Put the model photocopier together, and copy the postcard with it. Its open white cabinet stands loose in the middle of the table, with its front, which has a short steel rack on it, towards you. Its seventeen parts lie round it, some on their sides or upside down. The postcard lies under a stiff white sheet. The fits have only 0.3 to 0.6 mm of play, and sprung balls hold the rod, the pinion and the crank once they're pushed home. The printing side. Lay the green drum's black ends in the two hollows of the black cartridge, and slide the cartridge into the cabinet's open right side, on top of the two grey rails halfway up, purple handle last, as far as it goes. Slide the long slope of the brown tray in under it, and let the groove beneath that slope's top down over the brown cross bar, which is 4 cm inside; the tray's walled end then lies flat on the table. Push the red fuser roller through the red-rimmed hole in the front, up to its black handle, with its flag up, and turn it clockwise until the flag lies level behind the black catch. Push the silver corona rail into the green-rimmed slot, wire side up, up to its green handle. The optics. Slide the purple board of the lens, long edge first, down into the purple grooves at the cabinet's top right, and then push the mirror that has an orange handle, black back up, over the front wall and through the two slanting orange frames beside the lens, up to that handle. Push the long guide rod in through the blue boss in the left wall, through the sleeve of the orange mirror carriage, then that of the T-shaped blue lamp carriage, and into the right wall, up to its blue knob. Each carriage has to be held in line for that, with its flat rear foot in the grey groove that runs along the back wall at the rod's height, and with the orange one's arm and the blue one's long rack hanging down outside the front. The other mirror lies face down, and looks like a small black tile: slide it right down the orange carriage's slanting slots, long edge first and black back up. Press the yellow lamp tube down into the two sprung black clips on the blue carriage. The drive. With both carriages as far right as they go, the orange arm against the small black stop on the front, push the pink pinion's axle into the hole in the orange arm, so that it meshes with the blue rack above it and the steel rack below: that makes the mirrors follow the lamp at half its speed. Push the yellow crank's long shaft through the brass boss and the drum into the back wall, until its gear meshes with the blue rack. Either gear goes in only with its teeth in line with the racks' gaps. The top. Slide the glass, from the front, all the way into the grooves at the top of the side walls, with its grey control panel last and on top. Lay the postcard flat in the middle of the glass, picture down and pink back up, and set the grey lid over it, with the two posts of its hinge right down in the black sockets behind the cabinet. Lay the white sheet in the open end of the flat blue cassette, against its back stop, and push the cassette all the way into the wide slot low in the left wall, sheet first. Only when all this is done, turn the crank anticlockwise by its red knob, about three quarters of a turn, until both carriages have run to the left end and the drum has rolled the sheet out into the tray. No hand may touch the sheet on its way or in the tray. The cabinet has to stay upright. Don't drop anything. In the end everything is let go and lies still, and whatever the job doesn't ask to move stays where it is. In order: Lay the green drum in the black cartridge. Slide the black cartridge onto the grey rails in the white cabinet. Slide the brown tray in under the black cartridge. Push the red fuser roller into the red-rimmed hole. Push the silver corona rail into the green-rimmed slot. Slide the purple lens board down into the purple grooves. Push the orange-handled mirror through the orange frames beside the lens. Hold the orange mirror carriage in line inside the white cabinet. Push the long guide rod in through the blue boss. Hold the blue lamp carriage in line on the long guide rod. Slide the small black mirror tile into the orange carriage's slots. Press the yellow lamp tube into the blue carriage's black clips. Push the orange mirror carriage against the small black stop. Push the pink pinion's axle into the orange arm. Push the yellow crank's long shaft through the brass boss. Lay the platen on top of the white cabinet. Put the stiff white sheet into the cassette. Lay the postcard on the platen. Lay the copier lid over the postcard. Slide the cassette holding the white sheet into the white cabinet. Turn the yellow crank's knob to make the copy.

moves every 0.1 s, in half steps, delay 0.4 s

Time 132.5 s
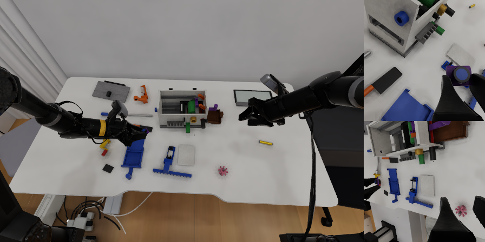C556 R548617329444581518581558492035 L465639329575561524551469420029

R457502484485498521500 L560466491502512490490
R455500484485498521500 L560464493501512488490
R451500482485500523500 L566464491501514486490
R443498481483500527500 L580458488499516484490
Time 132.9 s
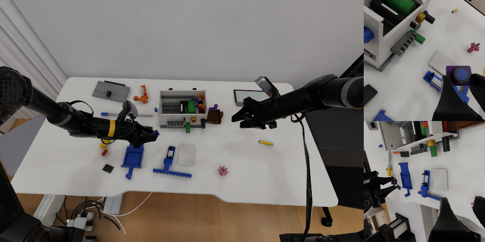C556 R540617326434574511573567486035 L477636325581556515541463417029

R457500484487498521500 L560468493499510488490
R457502480485498521500 L560470491497510488490
R453502476483498523500 L566470489497512488490
R445500473481498527500 L579466484497516484490
